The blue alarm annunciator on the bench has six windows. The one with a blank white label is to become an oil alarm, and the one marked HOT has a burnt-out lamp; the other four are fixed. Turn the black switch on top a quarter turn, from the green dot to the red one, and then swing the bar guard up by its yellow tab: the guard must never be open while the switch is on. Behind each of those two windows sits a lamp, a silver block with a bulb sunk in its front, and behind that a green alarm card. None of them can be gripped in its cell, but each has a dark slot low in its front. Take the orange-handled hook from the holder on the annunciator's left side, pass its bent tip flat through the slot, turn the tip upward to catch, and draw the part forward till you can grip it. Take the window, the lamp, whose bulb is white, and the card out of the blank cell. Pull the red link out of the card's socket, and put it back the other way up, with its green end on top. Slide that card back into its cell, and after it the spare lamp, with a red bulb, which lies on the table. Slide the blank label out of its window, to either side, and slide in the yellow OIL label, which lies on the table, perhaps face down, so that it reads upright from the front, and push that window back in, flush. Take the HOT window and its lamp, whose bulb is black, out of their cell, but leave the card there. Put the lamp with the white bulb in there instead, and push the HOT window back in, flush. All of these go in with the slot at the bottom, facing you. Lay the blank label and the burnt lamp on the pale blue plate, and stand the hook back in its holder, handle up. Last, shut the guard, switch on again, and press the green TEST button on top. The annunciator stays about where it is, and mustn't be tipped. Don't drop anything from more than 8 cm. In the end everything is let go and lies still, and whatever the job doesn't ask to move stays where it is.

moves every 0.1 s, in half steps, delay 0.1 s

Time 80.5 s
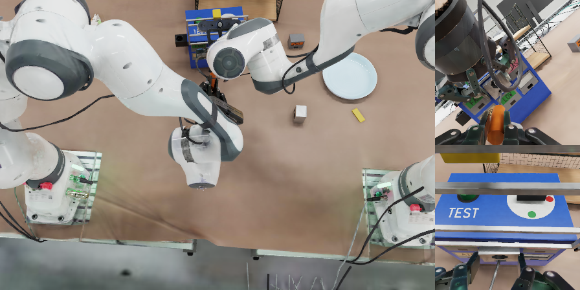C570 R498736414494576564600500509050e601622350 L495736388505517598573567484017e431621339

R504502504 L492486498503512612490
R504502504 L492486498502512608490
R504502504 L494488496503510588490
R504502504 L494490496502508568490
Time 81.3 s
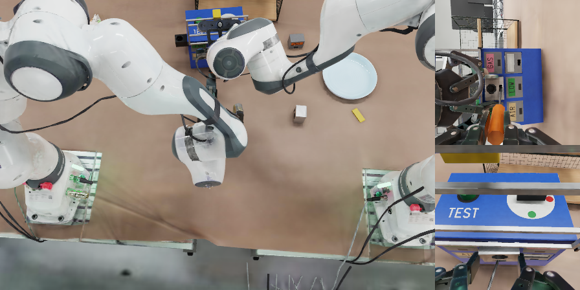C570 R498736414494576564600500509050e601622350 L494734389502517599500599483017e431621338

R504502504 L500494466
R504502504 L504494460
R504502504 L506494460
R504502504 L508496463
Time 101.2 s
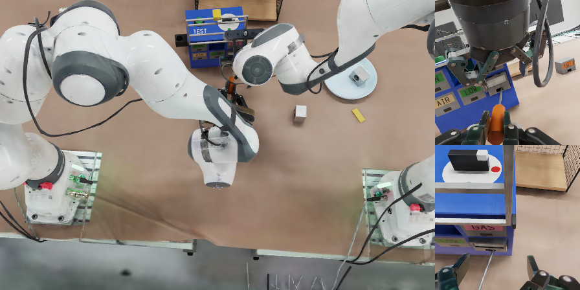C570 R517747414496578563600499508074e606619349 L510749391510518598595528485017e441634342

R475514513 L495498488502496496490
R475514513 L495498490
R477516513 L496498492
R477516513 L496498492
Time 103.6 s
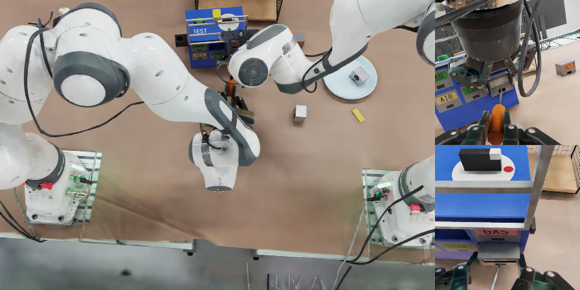C570 R513749416494576564600501509050e603621351 L509749389509518598596525487017e442635342

R506502502500502498485 L496498504501502516490
R506502502500502498485 L494496504502506540490
R506502502 L494494504504508562490
R506502502 L494490502505512588490
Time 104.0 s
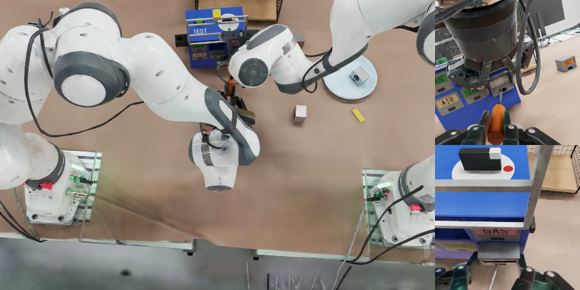C570 R513749416494576564600501509050e603621351 L508749389508517598592535486017e442635342

R506502500 L496486500504514606490
R506502500 L496484500505514616490
R506502502 L496482498505514620490
R506502502 L496482496505516616490
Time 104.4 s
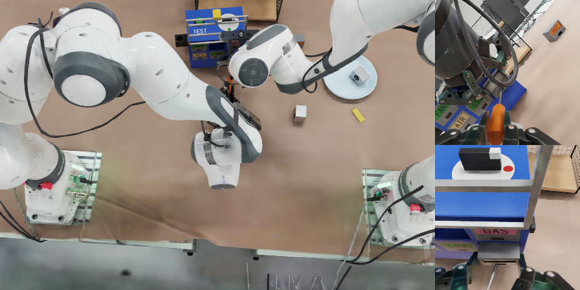C570 R513749416494576564600501509050e603621351 L508748390504518598561577483017e442635342

R506502502 L496482496505516612490
R506502502 L496484494503512590490
R506502502 L494486494502510570490
R506502502 L496490492500506542490
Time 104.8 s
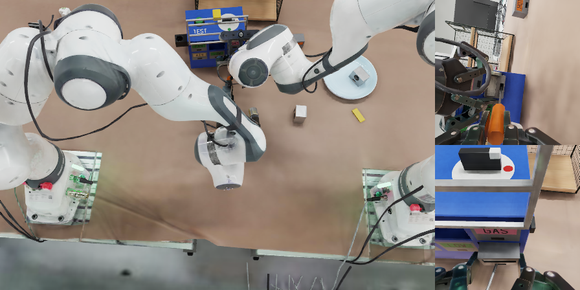C570 R513749416494576564600501509050e603621351 L508747390501517599513598483017e442635341

R506502502 L495492488499504524490
R506502502 L497492480499502514490
R506502502 L498492472498502508490
R506502502 L502492466498502506490
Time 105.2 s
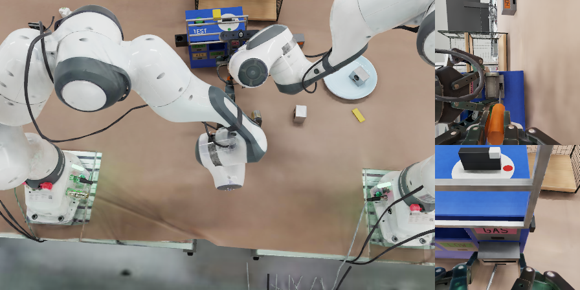C570 R513749416494576564600501508050e603621351 L508746390501517599500599483017e443635340

R506502502 L504492460
R506502502 L506492464
R506502504 L508494467
R506502504 L507494476
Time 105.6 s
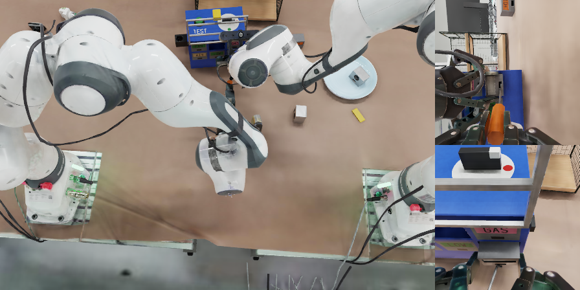C570 R513749416494576564600501508050e603621351 L508746386501517599500599483017e443635338

R506502504 L505492486
R506502504 L504490492
R506502504 L504490494
R506502504 L504490494
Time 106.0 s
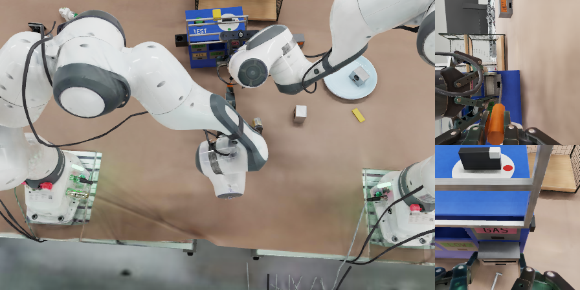C570 R513749416494576564600501508050e603621351 L508746384501517598499598483017e443635337

R506502504 L504490494
R506502504 L502492496
R506502504 L500492498
R506502504 L500492502
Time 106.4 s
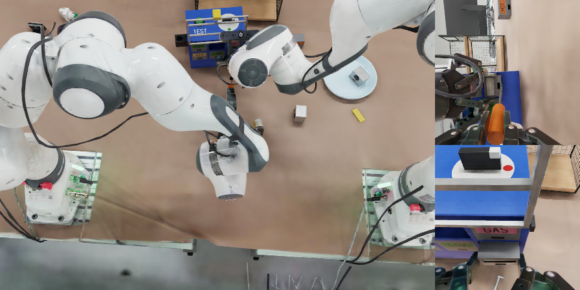C570 R513749416494576564600501508050e603621351 L509746383501518598498598483017e443635337

R506502504 L498492502
R506502504 L498494502
R506502504 L496498502
R506502504 L496500502
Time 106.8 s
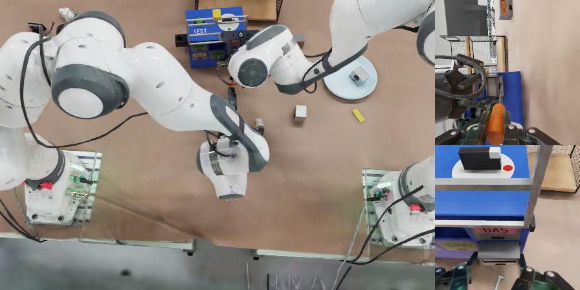C570 R513749416494576564600501508050e603621351 L509745383501517598498598483017e443635337

R506502504 L496502502
R506502504 L496502502
R506502502 L496502498
R506502502 L496502492500498502490
R506500496 L495500488
R508500492 L497498482
R507500488 L501498480502498500490
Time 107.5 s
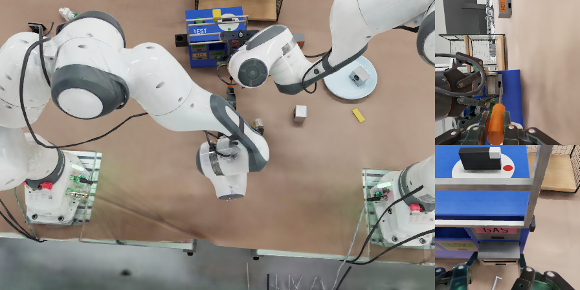C570 R513749415494576564600501508050e603621351 L508746383500518598497598482017e443635336

R507500482 L501496478
R509500477 L501496476502496500490
R509500477 L503498478
R509500475 L505500480
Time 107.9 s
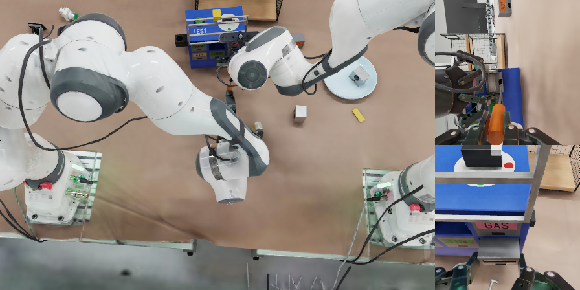C570 R513749414495576564600500509050e603621350 L508745380499517599497598483017e443635335

R509500475 L507500484
R507500476 L507502488
R505496478 L508502492
R493492480 L508502494
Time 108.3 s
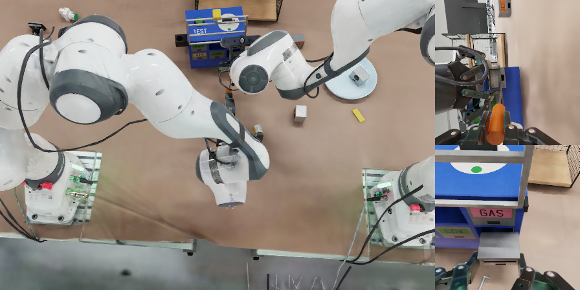C570 R515750411497577564600498508050e604620350 L507745378499517599497599483017e444635334

R485488485500500506490 L508502496
R481486487500500506490 L508502496
R479488489500500506490 L506504498
R479488491500498506490 L504504498
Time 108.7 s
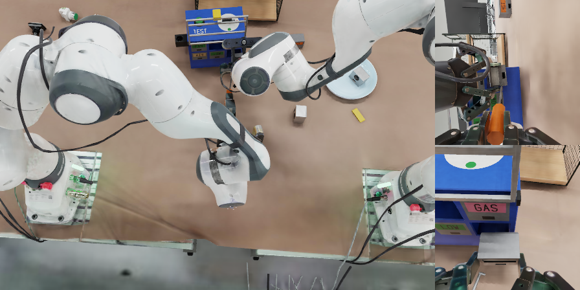C570 R517750410497577564600497508050e604620349 L508744377499517599497598483017e444635334

R479490491500498506490 L504506498
R479490491500498506490 L502508498
R479492491500498506490 L502510498
R484492495500498506490 L500510500
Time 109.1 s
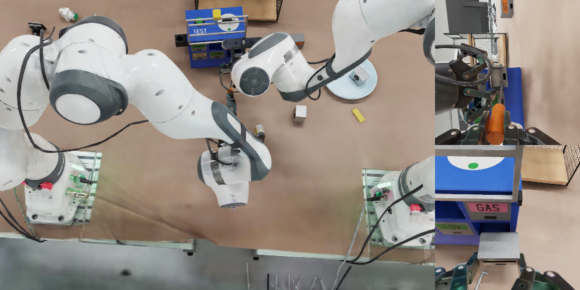C570 R516749409497577564600498508050e604619349 L508744377498517599498599483017e444635334

R486496497 L500508500
R492498500 L500504500
R496502504
R500500500 L500500500
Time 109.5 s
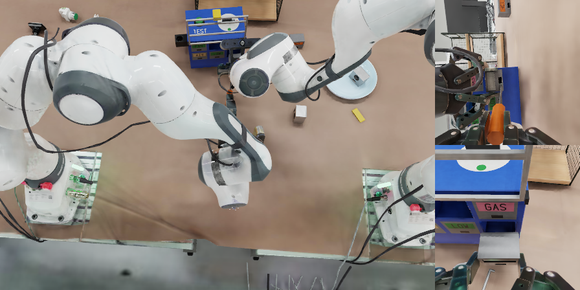C570 R514748408495577564600500508050e604619348 L508745377498517599497599483017e445636334

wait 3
R500500498 L490498497
L482496493
R513500489 L459492484
R525500483 L435490478
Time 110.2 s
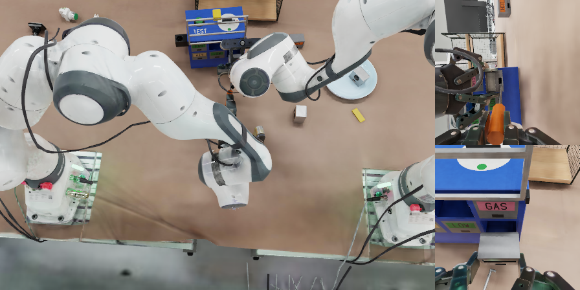C570 R514748408495577564600500508050e604619348 L508745377498517599497599483017e444636334

R563500484 L425486478
R595498488 L425480480
R627498521 L441474491
R649496551 L460472498
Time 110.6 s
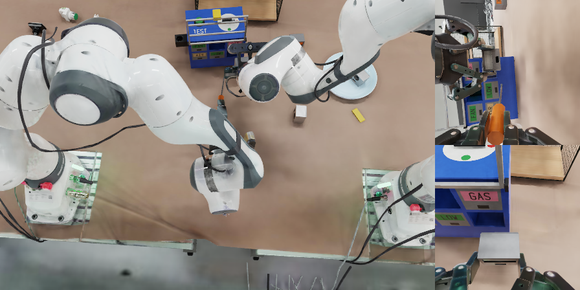C570 R521749406494577564600500509050e607616346 L500747373497517599496599483017e444635333

R637502588 L472472504
R617512611 L478478503
R567530620 L480482503
R527548623 L480484503
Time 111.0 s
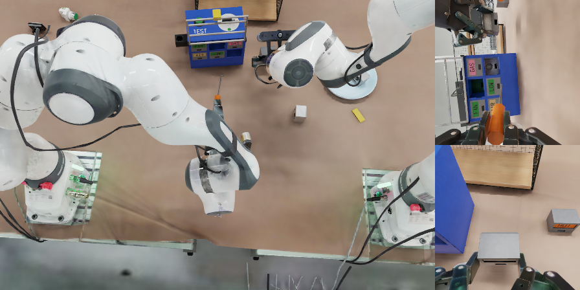C570 R543750418495576565600500508050e614613345 L498745373498516599497599484017e443633333

R484560605 L484486503
R457570591 L488490503
R452566565 L494496502
R459556544
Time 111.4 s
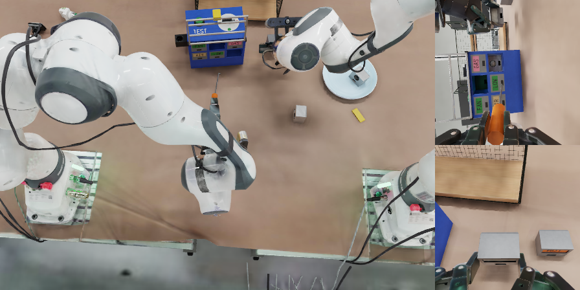C570 R547753431496576565600500506050e616616352 L496743373498515599497599485017e441630332

R468540532 L502506502
R477526523 L504508500
R481518519 L504508500
R483516519 L504506498
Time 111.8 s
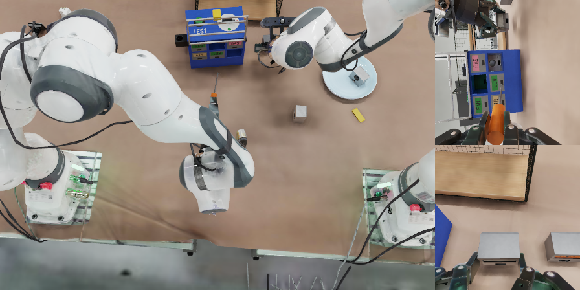C570 R544757434495577564600501506050e614621356 L495743373498517599498599483017e440629332

R483516517 L504504498
R485518515 L504504498
R489518511 L504504500
R492514506 L504504500
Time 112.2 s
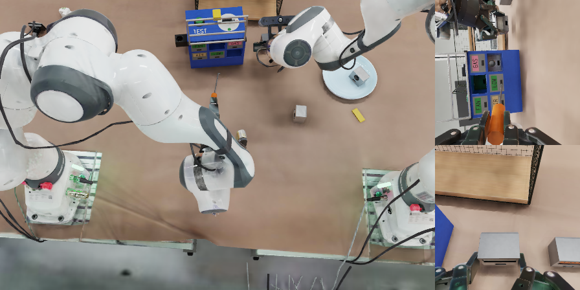C570 R543758436495576564600500508050e614622358 L496743373499517599498599483017e440629332

R496506502 L504504500
L504504500
R502492498 L504504500
R504492498 L504504500
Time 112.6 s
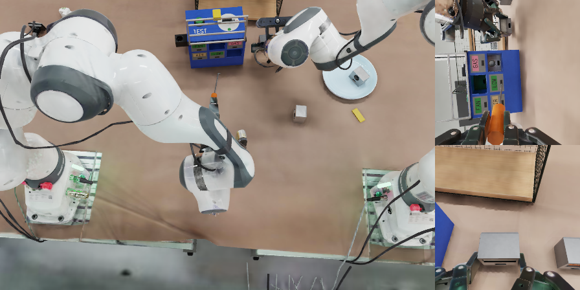C570 R541760436494577564600500509050e613624360 L496743373499517599498599483017e440629332

R506492498 L504504500
R508494500 L504504500
R506494498 L502504500
R506494498
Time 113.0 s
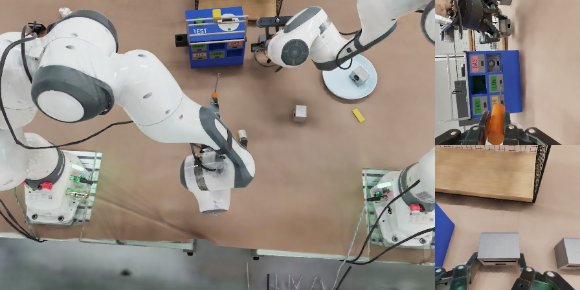C570 R541760437494577564600500509050e613624360 L496743373498517599498598483017e440629333

R504494496
R504494496
R506494498 L500496502
R506494498 L500494502
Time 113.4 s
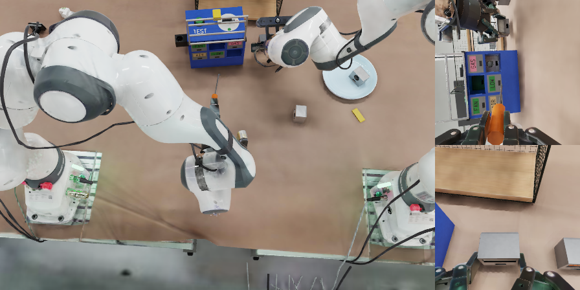C570 R541760437494577564600501509050e613624360 L496744373498517598498598482017e441630333

R506496498 L500494502
R506496496 L500494502
R506498496 L500496502
R504500498
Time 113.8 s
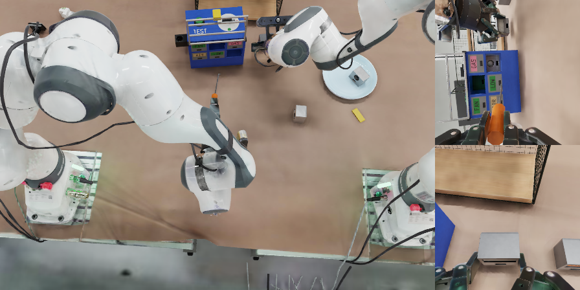C570 R541759436494577564600500509050e613623359 L496744373498517599498598483017e441630333

hold
hold
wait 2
R500504500502504500490 L512498505
R500508502 L525498513
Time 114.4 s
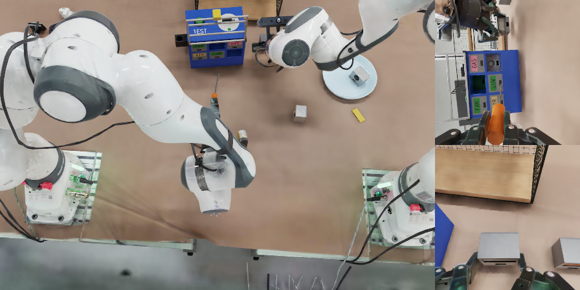C570 R542759436495577564600500509050e613623359 L496744373498517599498599483017e441630333

R498516500502506502490 L548498537
R494524498500506504490 L570502562500504502490
R492528498500506506490 L571508588498506502490
R490530499500504506490 L564518604496506502490
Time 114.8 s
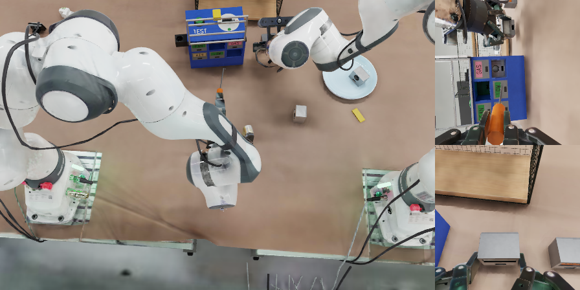C570 R543759437496576565600499507050e613623359 L501741378498515599499599485017e441631334

R490530501 L540524602496504502490
R488528501 L521526593496504502490
R488524501 L512526571496504502490
R488520503 L511524553496506502490
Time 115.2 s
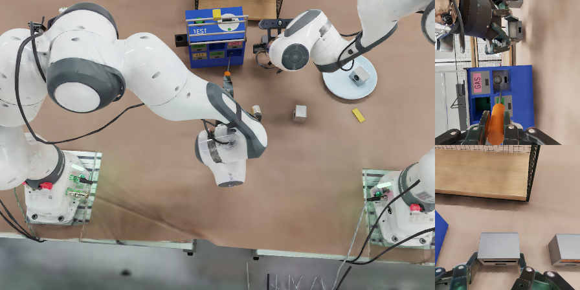C570 R544761436496576565600500506050e613624359 L506742393498515599499599485017e441632339

R486518503500502502527 L512520533496506502490
R486518503500502502527 L515518521496508502490
R486512501500502502527 L517516511496508502490
R488506501498502502518 L516514507496506502490
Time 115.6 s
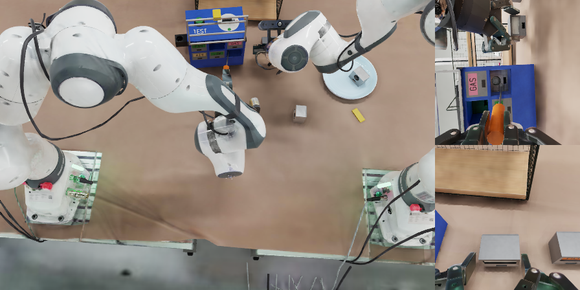C570 R543762436496575566600500505065e613624359 L505743398498515599499599485017e441633341

R492482494498500502507 L514514505496506502490
R495462488 L514514505496506502490
R501438478 L514514505496506502490
R504416468 L514514505496506502490
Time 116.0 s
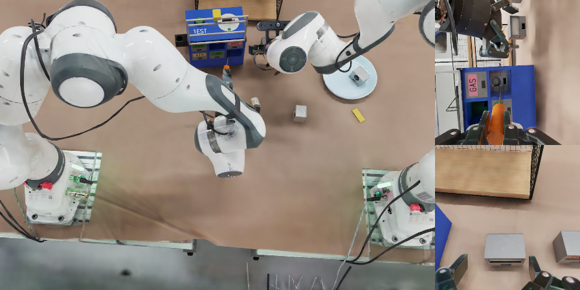C570 R541761435496575566600501505078e612623359 L506744398498516599499599484017e441633342

R519406445 L510512505
R532406424 L506508504
R530404396496498496500 L504504502
R525400378496498494500 L502502500
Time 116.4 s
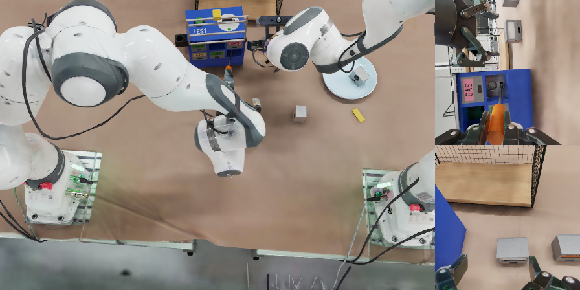C570 R540750431495574567600503505078e614617352 L507745399500517599498599483017e441634342

R493392372496496494500
R463382374496496494500
R424388400498496494500
R400400428500496494500
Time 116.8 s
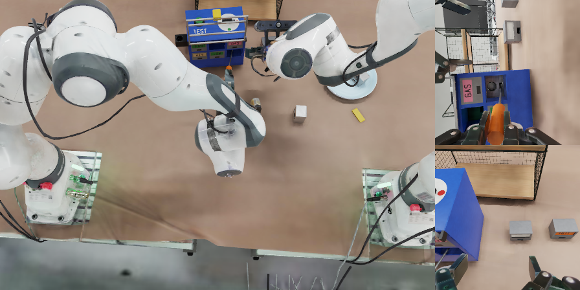C570 R535736414494576565600503506078e616608338 L507745399500517599497598483017e441634342

R394430464500496494500
R391458492498498494500
R419484513496498496500
R439506520492500496500
